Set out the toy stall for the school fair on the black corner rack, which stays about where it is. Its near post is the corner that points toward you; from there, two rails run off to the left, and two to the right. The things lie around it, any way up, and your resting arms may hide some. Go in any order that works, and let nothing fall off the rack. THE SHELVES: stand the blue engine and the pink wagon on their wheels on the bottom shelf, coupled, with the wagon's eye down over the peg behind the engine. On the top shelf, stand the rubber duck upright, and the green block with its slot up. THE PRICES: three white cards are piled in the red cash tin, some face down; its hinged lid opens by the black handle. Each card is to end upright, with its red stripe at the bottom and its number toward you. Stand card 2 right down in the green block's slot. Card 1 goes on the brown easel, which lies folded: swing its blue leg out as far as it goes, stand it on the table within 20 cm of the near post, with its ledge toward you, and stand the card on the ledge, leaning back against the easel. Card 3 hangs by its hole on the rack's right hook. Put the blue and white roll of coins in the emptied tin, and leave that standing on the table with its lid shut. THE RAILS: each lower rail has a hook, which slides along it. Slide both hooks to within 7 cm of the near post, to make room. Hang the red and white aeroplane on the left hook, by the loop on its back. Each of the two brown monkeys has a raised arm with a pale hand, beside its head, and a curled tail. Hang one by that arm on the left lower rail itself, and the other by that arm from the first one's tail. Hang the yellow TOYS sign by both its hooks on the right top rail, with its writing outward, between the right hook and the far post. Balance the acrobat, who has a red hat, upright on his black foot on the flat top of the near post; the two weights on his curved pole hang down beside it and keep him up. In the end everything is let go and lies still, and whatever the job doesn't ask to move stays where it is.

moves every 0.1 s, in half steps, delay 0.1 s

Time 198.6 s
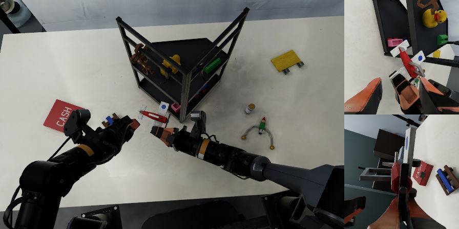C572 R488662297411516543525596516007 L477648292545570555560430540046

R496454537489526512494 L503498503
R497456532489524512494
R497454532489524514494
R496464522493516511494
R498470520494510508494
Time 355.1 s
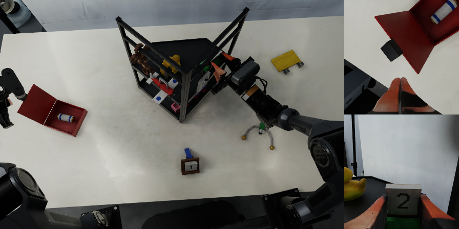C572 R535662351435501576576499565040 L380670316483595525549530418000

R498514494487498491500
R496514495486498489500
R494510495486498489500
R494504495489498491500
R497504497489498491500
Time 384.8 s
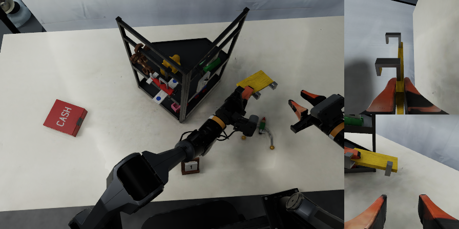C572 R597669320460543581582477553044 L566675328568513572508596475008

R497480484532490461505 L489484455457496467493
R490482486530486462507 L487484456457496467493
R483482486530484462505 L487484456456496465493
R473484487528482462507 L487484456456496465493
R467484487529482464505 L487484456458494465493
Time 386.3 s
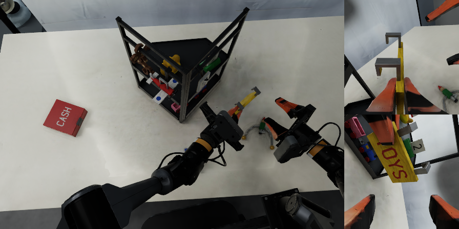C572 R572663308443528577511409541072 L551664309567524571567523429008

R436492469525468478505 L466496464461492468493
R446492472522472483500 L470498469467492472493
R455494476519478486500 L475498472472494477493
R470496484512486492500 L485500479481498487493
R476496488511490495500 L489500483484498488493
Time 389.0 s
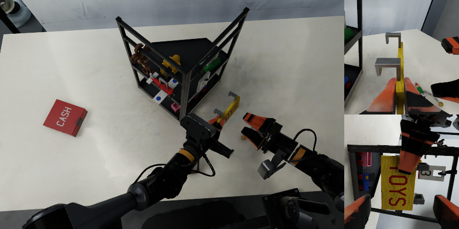C572 R552661299425521563484402514081 L540662302566529570575480438008

R478518530
R479518529
R488512522
R488508524
R488504522
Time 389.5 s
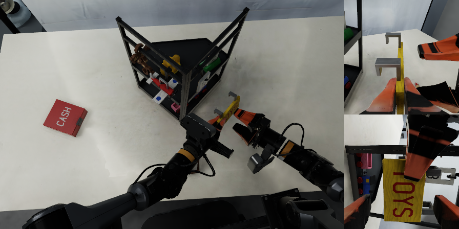C572 R548665303426522563484403516081 L540662302566529570575480438008

R488504522
R489504520
R489504518
R489504518
R489504518
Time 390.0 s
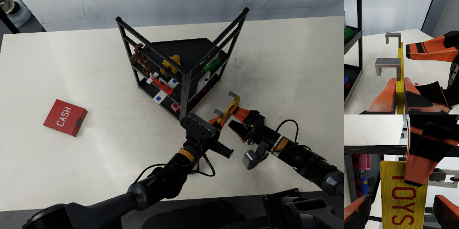C572 R545666306426523564484403516081 L540662302566529570575480438008

R493504517
R496502514
R499502511
R500502506
R500502506
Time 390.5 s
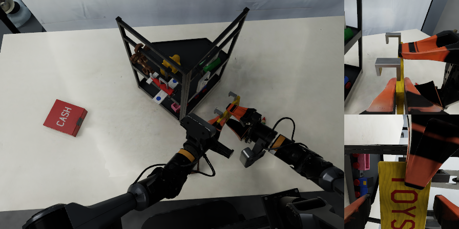C572 R544666307426523564484403516081 L540662302566529570575480438008

R500500506
R500500506
R500500506
hold
hold
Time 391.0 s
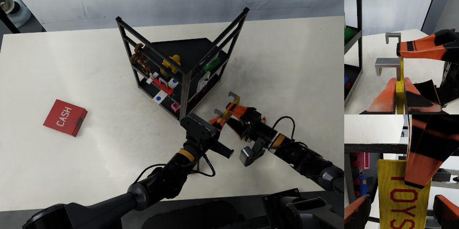C572 R544666308427523564484403516081 L540662302566529570575480437008

hold
hold
hold
R499500498499500502472
R499500498499500502472
R499500498501500502485
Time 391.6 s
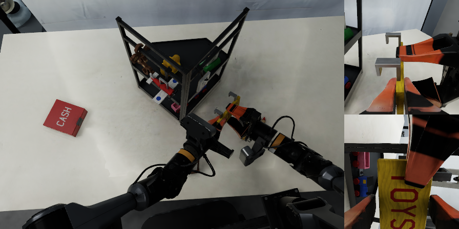C572 R544666308427523564484403516060 L540662302566529570575480437008

R499500498500500500494
R499500498500500500494
R499500498500500500494
R499500498500500500504
hold
R501500498
R500500500
L500498500502500499521
L500498500500500500521
L500498500500500500515
hold
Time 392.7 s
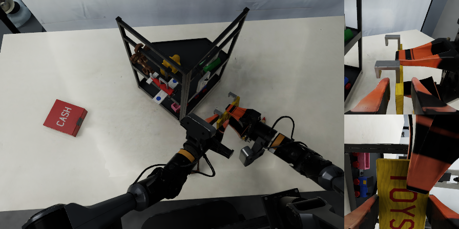C572 R544667308427523564484403516060 L540661302566528570575480437027

L500504500
L500504500
hold
L494502493
L487500485
L477498473
L470498469
L475500478
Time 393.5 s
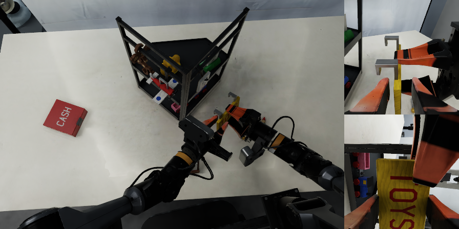C572 R544667308427523564484403517060 L537660299566528570575479437027

L477500480
L480500481
L480500481
L481502485
L481502487
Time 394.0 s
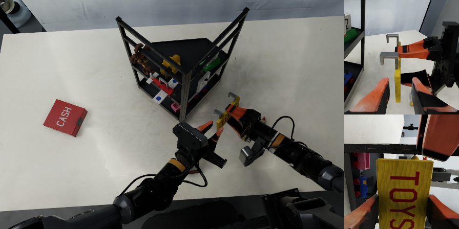C572 R544667308427523564484403517060 L534658295566528570575479437027

L481502487
L483502486
L483502486
L487504491
L491504497
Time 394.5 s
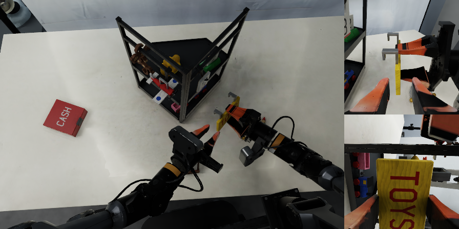C572 R544667308427523564484403517060 L531657292566528569575479437027

L494506500
L496506499
L496506499
L496506499
L496504501
hold
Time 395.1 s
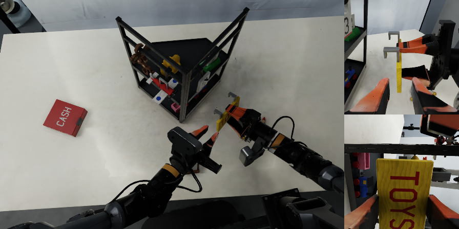C572 R544667308427523564484403517060 L531658292566528570575479437027

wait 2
R501476516503500503500 L479488506505494503505
R502450535506500507500 L458474515512490505505
R502450535509502508500 L458474515512490505500
R503442539509502508500 L451470519512488505506
R504434541511502507500 L444466521514486504506
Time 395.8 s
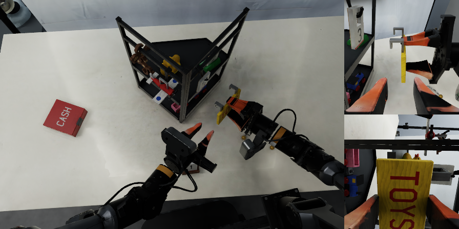C572 R543660313426519565487402514060 L525653293563525574578485439035

R506422548511502509500 L434462524516484506500
R506438536510502505500 L449470519512488505500
R508438535510502505500 L447470518512486507506
R508434539510504505500 L443466517512484507506
R509422545511504507500 L431460521517482507500
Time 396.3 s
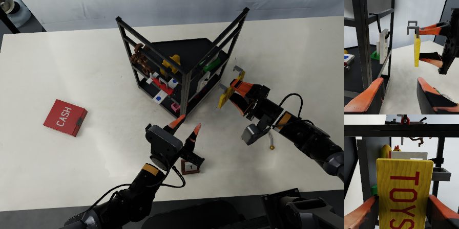C572 R543647322426511566492401508060 L514646296555519581583494445043

R508444533507502504500 L449472517512486505500
R508442535506502505500 L437462519515482508506
R510436541506502507500 L421452522518478511506
R509426552508504506500 L399438524521472515509
R510422553508504506500 L392432524523470514506
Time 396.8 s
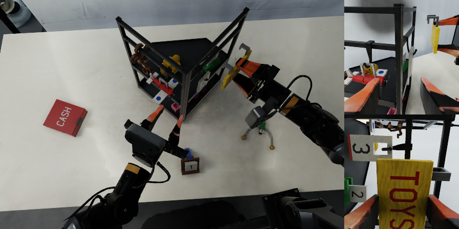C572 R544633330426503567497400501060 L500636300543510590590505457052

R507450538506504505500 L413444518519474513509
R508476521 L439458512513482509506
R507496510 L459468508508488506500
R509500508 L473472506505492503500
R508500506 L479474506505494503500
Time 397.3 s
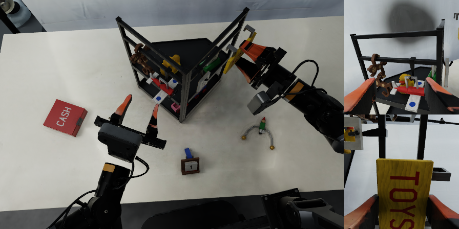C572 R544627334426500567499400499060 L486628303530504595594515470060

R508498506 L483478505504494501500
R506498505 L485480505504494501500
R503498503 L487480504504496499500
L485478505504496499500
L487480504504496499500
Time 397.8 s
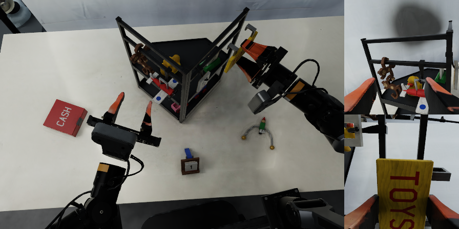C572 R545627335427500568499400499060 L483626303526503596595518474060

L495484504
L501488502
L501488502
L501488502
L501490504
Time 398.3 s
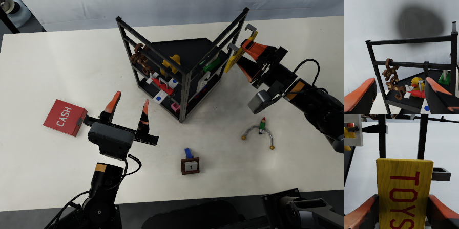C572 R545627335427500568499400499060 L482625304525502597595519475060

L501492502
L501496502
hold
L504500501
L506500500
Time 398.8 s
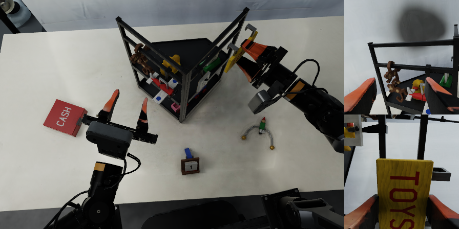C572 R545627335427500568499400499060 L481624304525501597595518476060

L504500499
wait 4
R497500505
R492500509
R489500512498502499500
R488502508
R485502507
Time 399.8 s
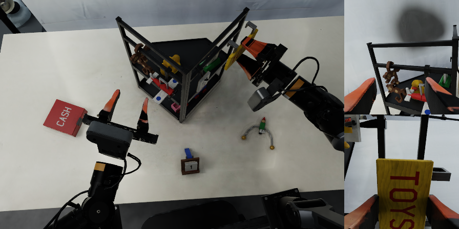C572 R545627337428501569498400499060 L482624304525501597595518475060

R483502507
R479502508
R483502505
R483500505
R483500507
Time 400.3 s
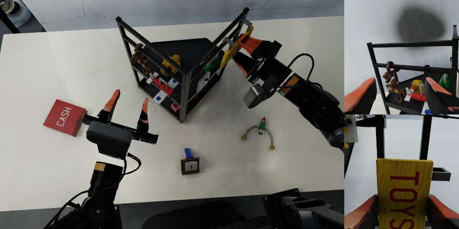C572 R542627339428501570498400500060 L482624304525501597595518475060

R481500508
R483500505
R483500505
R483500507
R483502507
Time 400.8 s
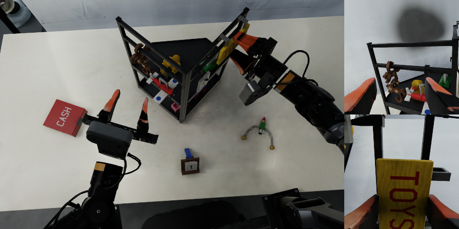C572 R540627341428501570498400500060 L482624304525501597595518475060

R483502505
R485502505
R486502502
R487504500
R489508499
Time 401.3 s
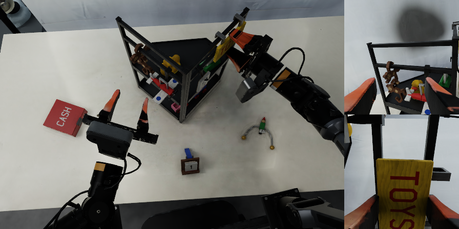C572 R538627342428501570498400500060 L482624304525501597595518475060

R491510497
R493514496
R492520494501498502500
R491522492
R491518490
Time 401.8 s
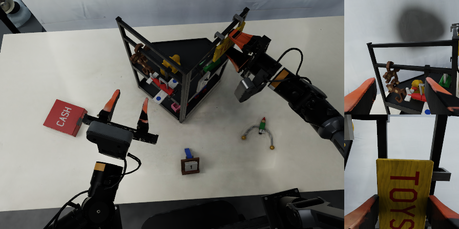C572 R539630343429501571498400500060 L482624304525501597595518475060

R491508490
R488504489
R488502489
R490502488
R490502488
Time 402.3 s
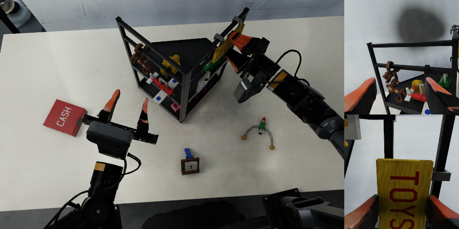C572 R538631343429501571499400500060 L482624304525501597595518475060

R491502492
R494500493
R497502497
hold
hold
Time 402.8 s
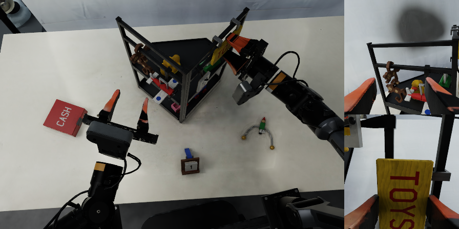C572 R537631342428500569499400500060 L482624304525501597595518475060

hold
R500500500500500500515
R500500500500500500515
R500500500499500498509
hold
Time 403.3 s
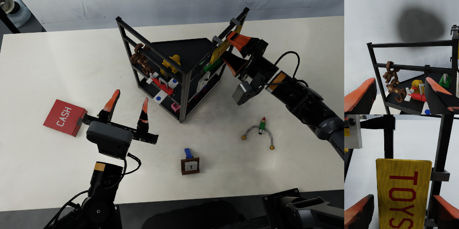C572 R537631342428500569499400500074 L482624304525501597595518475060

hold
hold
R509502495
R517502487
R524502476
R533500471
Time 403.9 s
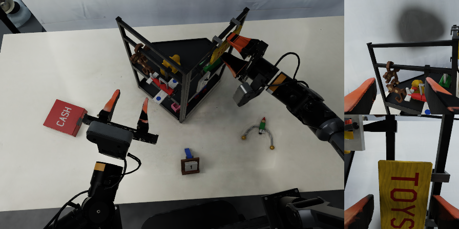C572 R538631340428501569499400501074 L482624304525501597595518475060

R527498477
R525496478
R523496480
R523496480
R521498481
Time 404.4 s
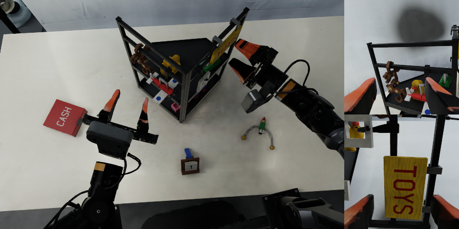C572 R543631336428501569499400500074 L482624304525501597595518475060

R518498484
R518498484
R518498484
R516498485
R512496490
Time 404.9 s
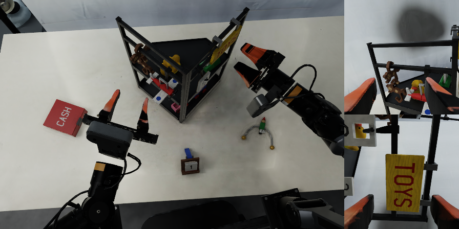C572 R546631333428501569499400500074 L482624304525501597595518475060

R508496493
R505498496
R505498496
R505498496
R505498496
R503498497
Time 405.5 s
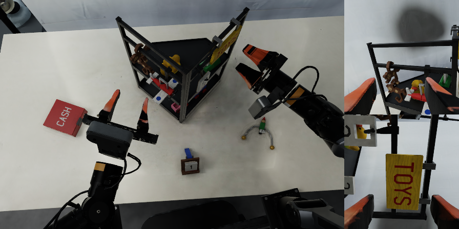C572 R547631333428501569499400500074 L482624304525501597595518475060

hold
hold
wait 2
R510516505487510506500
R520530511476520511500
R527542515465528515500
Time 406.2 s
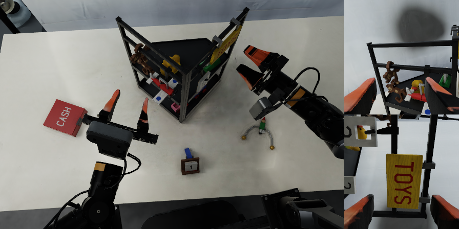C572 R548633332430502571501400504074 L482624304525501597595518475060

R532546517461534516500
R532548516461534516500
R531550514460534514500
R533552511459534516495
R533552511459534516495
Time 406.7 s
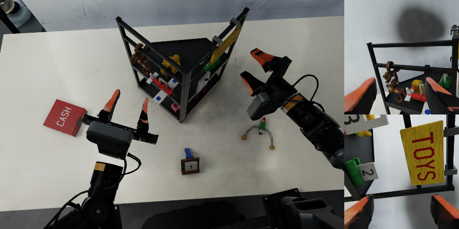C572 R555642335447517583514405528072 L482624304525501597595518475060

R534552509459534516495
R533552507461534516500
R530552503461534516500
R530554502461534516500
R529554500461534516500
